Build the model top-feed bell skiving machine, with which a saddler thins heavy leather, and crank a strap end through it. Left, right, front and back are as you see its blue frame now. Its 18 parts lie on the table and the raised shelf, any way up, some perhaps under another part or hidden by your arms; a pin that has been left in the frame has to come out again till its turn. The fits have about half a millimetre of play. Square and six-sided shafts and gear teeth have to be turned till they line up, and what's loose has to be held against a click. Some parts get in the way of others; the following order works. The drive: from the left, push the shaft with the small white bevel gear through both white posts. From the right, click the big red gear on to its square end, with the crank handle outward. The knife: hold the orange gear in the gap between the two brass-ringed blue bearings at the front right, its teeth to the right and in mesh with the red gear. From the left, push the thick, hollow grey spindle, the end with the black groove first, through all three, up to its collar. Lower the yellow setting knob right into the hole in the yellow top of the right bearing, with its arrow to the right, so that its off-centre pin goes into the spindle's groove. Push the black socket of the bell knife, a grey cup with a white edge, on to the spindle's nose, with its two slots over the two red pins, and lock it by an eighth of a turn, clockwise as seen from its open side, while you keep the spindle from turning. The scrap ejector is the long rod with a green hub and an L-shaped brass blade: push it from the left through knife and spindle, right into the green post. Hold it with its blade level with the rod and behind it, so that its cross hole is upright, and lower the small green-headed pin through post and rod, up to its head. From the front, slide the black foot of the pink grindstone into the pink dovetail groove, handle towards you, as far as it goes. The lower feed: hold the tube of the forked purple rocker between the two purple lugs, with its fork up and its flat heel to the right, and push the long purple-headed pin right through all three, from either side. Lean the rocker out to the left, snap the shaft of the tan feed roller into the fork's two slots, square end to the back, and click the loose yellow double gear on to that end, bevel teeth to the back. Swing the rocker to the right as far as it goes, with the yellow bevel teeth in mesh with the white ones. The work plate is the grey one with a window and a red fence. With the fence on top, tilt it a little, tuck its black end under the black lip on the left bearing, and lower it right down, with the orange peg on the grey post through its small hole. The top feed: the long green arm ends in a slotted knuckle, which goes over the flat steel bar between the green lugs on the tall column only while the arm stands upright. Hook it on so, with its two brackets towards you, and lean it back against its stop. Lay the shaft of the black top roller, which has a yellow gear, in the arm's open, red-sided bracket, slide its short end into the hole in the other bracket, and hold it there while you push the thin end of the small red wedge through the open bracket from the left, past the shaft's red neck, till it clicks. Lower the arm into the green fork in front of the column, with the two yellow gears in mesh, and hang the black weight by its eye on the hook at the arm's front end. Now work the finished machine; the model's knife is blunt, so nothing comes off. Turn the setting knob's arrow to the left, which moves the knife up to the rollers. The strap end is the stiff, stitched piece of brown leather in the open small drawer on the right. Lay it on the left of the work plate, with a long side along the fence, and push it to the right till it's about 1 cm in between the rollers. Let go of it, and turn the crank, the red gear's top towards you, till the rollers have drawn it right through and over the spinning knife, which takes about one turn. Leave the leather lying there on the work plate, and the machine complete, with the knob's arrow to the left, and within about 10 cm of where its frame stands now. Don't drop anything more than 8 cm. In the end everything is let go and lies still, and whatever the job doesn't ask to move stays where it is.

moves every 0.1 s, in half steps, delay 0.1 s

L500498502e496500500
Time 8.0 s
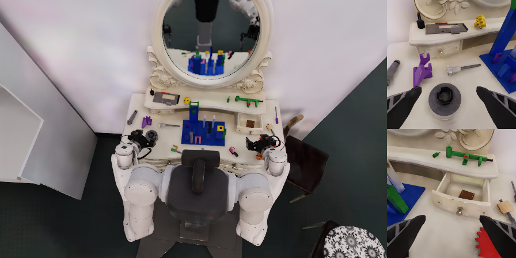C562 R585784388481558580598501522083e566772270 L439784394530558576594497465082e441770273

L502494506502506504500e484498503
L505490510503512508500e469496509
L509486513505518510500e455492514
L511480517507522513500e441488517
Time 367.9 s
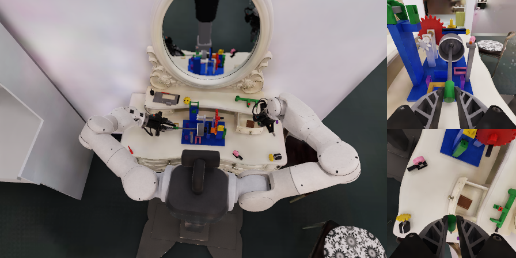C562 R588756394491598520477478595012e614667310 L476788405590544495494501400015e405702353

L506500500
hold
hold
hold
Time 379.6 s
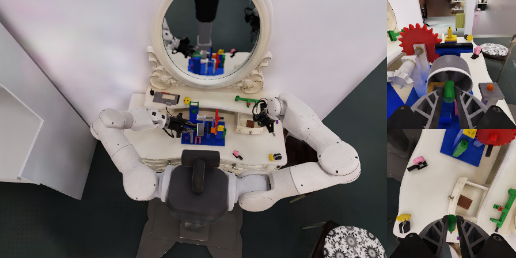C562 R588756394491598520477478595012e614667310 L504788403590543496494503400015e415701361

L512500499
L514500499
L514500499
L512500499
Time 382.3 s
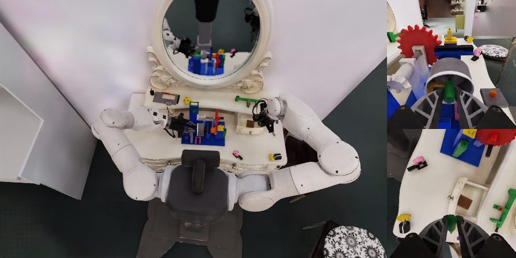C562 R588756394491598520477478595012e614667310 L506788403591541495494502400015e415702362

L500498502493498493490
hold
hold
hold
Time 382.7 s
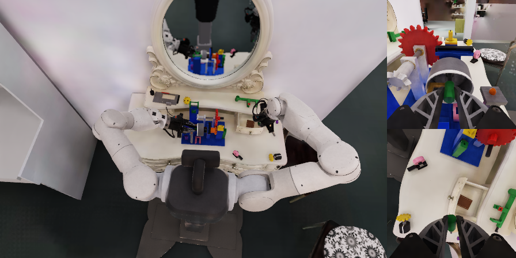C562 R588756394491598520477478595012e614667310 L505788403592539494494499400015e415704362

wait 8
L502500500502498498490
L502500502501498494490
hold
hold
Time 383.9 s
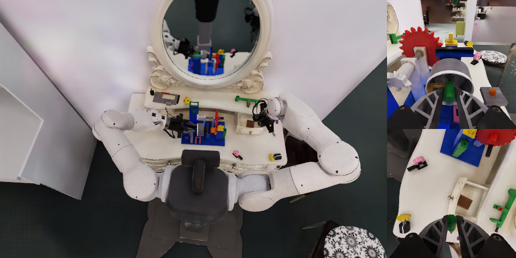C562 R588756394491598520477478595012e614667310 L506788403593536495495499400015e415705362

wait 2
L502500502
L504500502
L506500501
L506500501
L508500501
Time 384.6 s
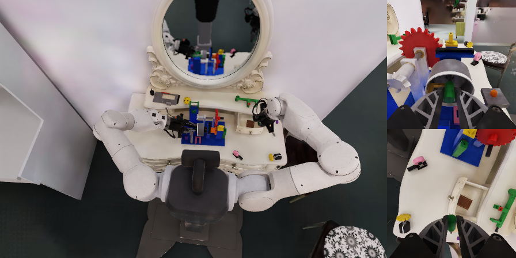C562 R588756394491598520477478595012e614667310 L506788403593536495495499400014e416705362

L510500501
L514498501
L510500499
L506500500
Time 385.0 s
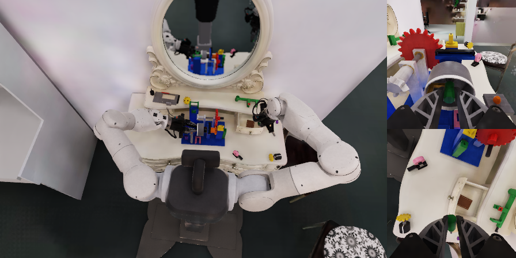C562 R588756394491598520477478595012e614667310 L508787403593535495495499400015e416705362

L506500500
L508500499
L508500499
L506500500
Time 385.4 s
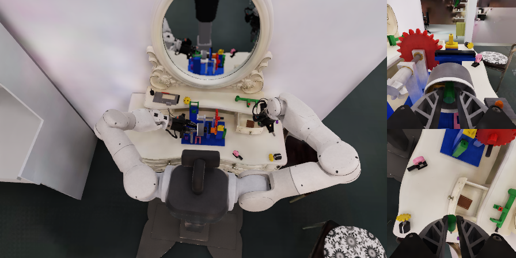C562 R588756394491598520477478595012e614667310 L509787403593535495495499400014e416705363

L508500499498500498490
L508500499
L500500500
hold
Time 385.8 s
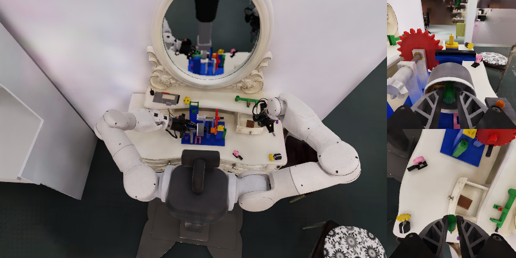C562 R588756394491598520477478595012e614667310 L509788403594535495495499400015e417705363

hold
hold
hold
L502500500
L506500500
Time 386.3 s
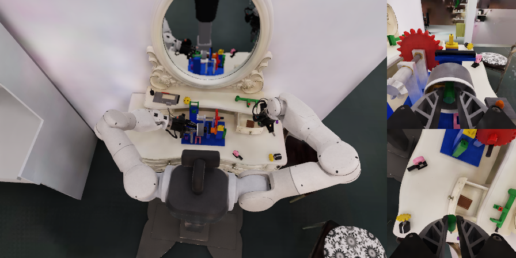C562 R588756394491598520477478595012e614667310 L509787403594535495495499400015e417705363

L506500500
L508500499
L508500499
L500500500
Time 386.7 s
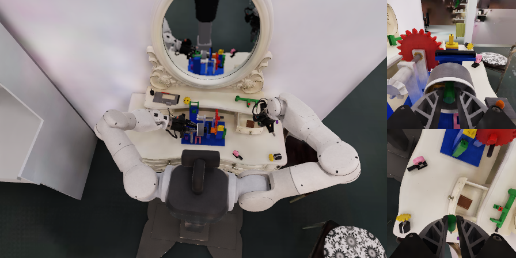C562 R588756394491598520477478595012e614667310 L509787403594535495495499400015e417705363

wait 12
L500500498
hold
hold
hold
hold
hold
hold
hold
hold
hold
hold
R494506499498500504490e500502504
R476518496493498513490e501506516
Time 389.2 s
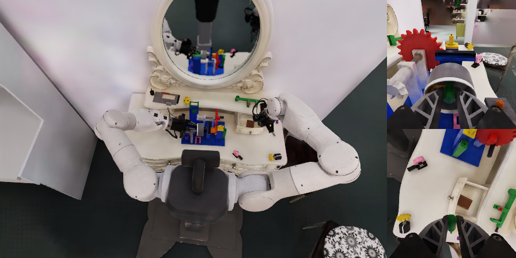C562 R587756394491598520477478595012e614668310 L509787403594535495496499400015e417706363

R452532496486498525490e501514534
R429542496479500536490e500522550
R415548497476504546490e499530560
R404548500476506552490e499538564
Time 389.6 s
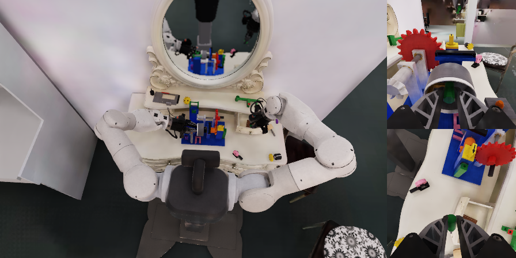C562 R576762393470595509481485597012e614671317 L509787403594535495496499400015e417706363

R402542506477508556490e499548564
R407534514479512556490e499554562
R418530523482516554490e498558554
R432524528486516549490e498558546
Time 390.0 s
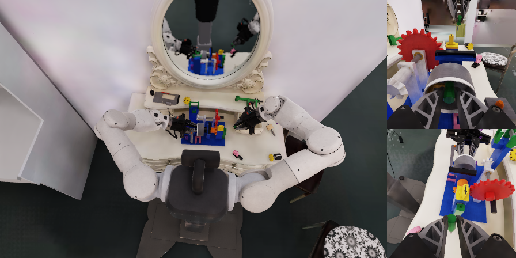C562 R553769395431573500494495600012e614681330 L509787403594535495496499400015e417706363

R450520526489516541490e499552536
R466514523493514531490e500542524
R481510516496510518490e499526514
R493504507499504508490e499510506
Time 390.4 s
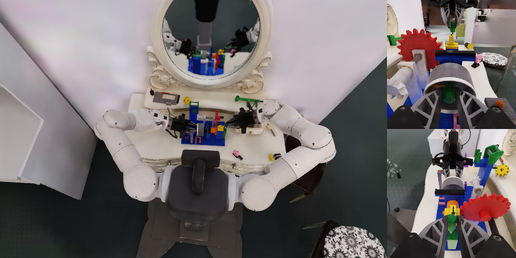C562 R546772400417555503504501600012e614689335 L509787403594535495496499400015e417705363

hold
hold
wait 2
R500504500
R502508500
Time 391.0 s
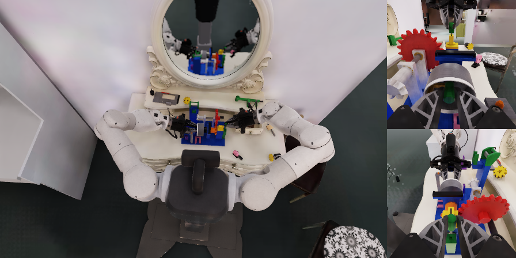C562 R545772400416554504505500600012e614690336 L509787403594535495496499400015e416705363

R502510500
R500512500
R500512500
R500510500
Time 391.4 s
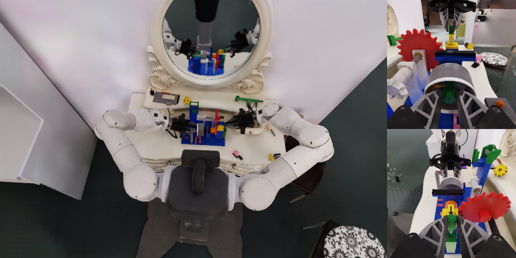C562 R545774400416554504505501600012e614691337 L509787403594535495496499400015e416705363

R500510500
R500508500
R500504500
hold
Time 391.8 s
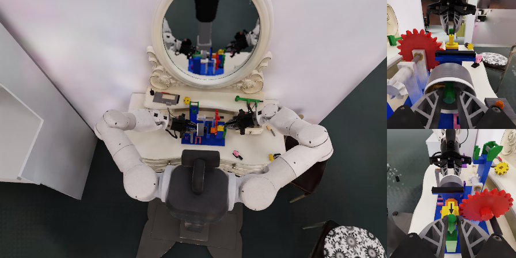C562 R545775400416554504505501600012e613692337 L509787403594535495496499400015e416705363

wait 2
R500502500500502504490
R498504500501502508490
R500506500501504510490
R500506500501504510490
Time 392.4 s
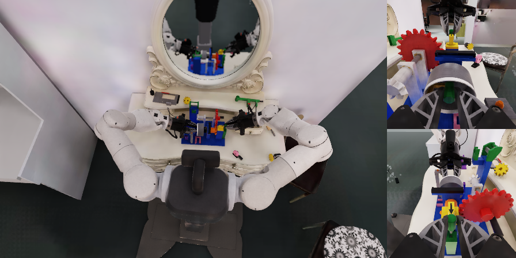C562 R545776400414551505505500600012e614693337 L509787403594535495496499400015e416705363

R502504500500504506490
hold
hold
hold
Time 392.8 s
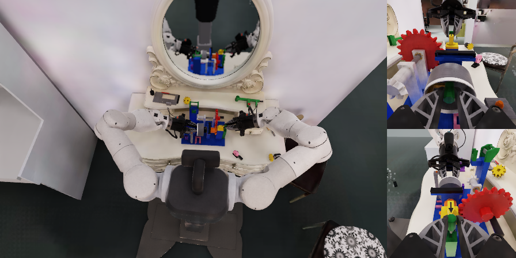C562 R545777400413548507507500600012e614694337 L509787403594535495496499400015e416705363

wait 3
R500502500
R500504500
R500506500
R500506500
R500506500
R498506500
R498508500
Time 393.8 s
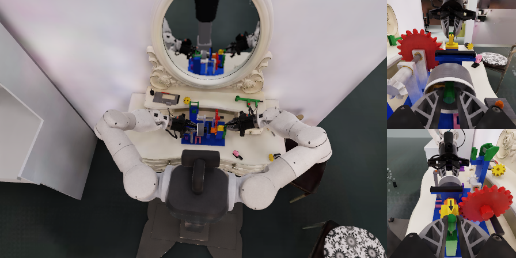C562 R545778400413548507508500600012e614695337 L509787403594535495496499400015e416705363

R498508500
R500508500
R498508500
R498508500
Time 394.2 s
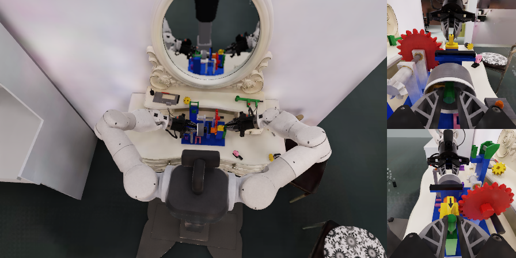C562 R545779400413548507508500600012e614695338 L509787403594535495496499400015e416705363

R500500500
R500500500
hold
hold
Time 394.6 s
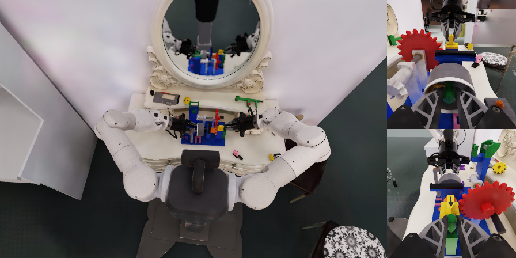C562 R546779400413548507507500600012e614696338 L509787403594535495496499400015e416705363

R500502500
R500504500
R500506500
R498506500
R498508500
R498508500
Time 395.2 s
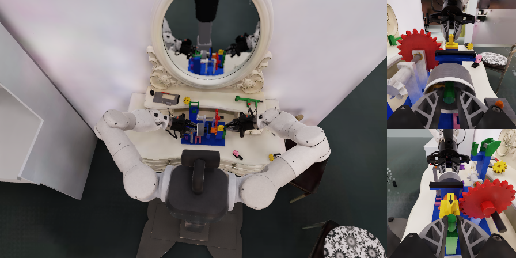C562 R546781400413548507508500600012e614696339 L509787403594535495496499400015e416705363

R500508500
R500508500
R498508500
R498508500
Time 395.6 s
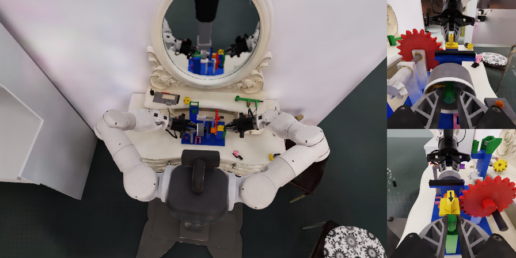C562 R546782400413548507508500600012e613697339 L509787403594535495496499400015e416705363

R498506500
R500506500
R500506500
R498506500
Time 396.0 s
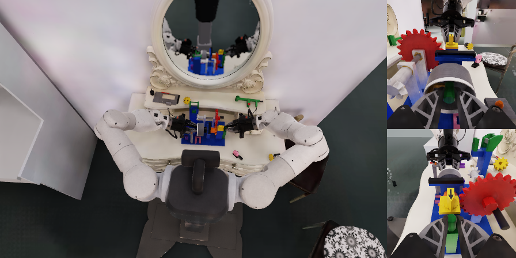C562 R546783400413548507508500600012e613697340 L509787403594535495496499400015e416705363

hold
R500500500
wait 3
R500500500500500500514
R500500500500500500514
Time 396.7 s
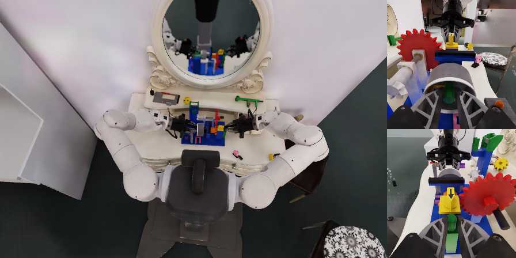C562 R546783400413548507507500600013e613697340 L509787403594535495495499400015e416705363

R500500500500500500511
hold
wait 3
R510496499
R518490499
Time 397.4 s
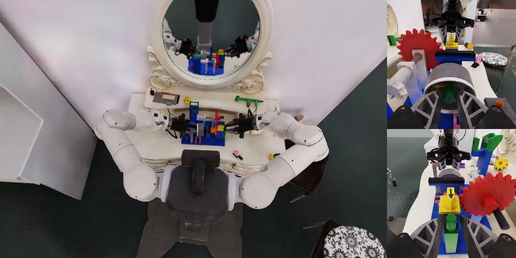C562 R546783400412548506507500600025e613697339 L509787403594535495495499400015e416705363

R524488500
R522490500
R514494501
R514494499
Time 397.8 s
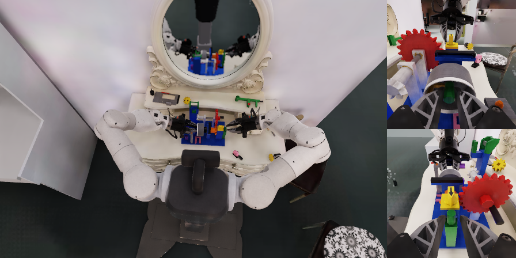C562 R549781400413548506507500600025e614697338 L509787403594535495495499400015e416705363

R514492499
R516492501
R514494501
R514494499
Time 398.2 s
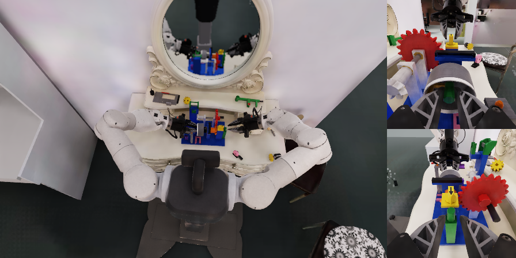C562 R552779400413548506507500600025e615696336 L509787403594535495495499400015e416705363

R512494499
R510496499
R510496499
R512496499
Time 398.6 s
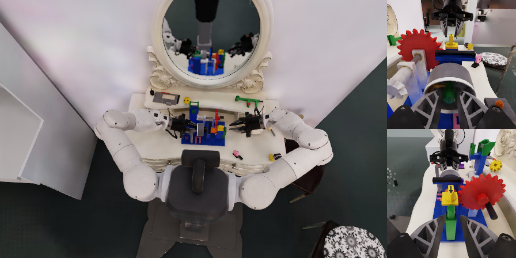C562 R554779399413548506507500600025e616696335 L509787403594535495495499400015e416705363

R512496501
R510496499
R510494499
R510494499
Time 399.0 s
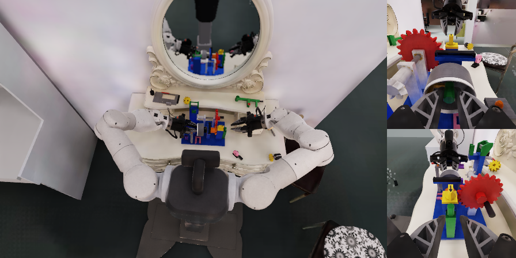C562 R555778399413548506507500600025e616696335 L509787403594535495495499400015e416705363

R510496499
R510496499
R510496499
R506498501
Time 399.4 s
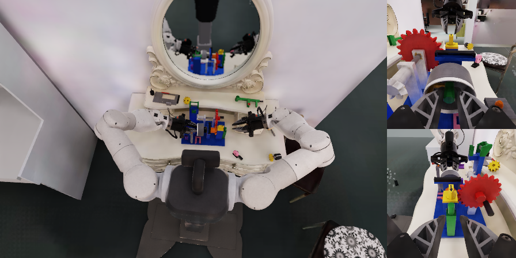C562 R557777399413548506507500600025e617696334 L509787403594535495495499400015e416705363

R504500500
hold
hold
L500500500500500500514
